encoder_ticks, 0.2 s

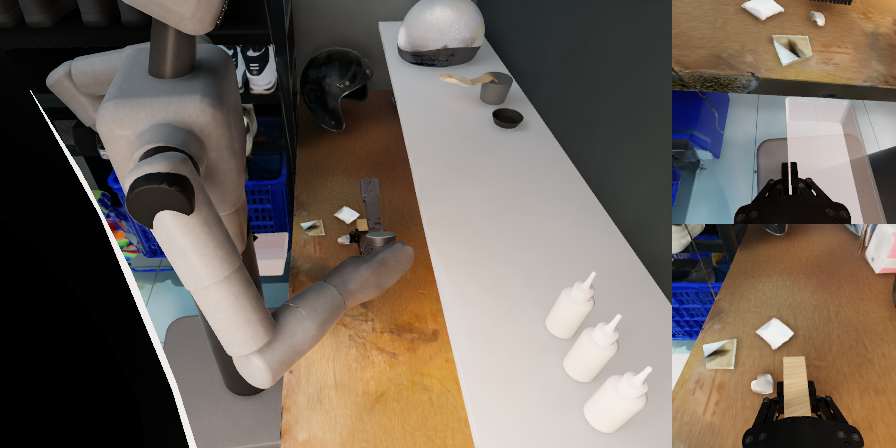R joints 22 23 -50 -87 6 18 48, 348 73 58, 4 82 -57, 100 -5 0, 28. L joints 79 10 4 -109 -9 -18 -4, 53 192 -34, 72 -19 -66, -11 -98 16, 3. Camera 160 -720 873, 10 71 -69, 99 -14 0
2294,2305,1481,1063,2117,2255,2591,28,2943,2161,2098,808,1947,1846,2004,3

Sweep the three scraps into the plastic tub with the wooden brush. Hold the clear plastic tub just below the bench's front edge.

2282,2300,1473,1080,2111,2233,2582,0,2935,2168,2111,802,1947,1857,2022,0
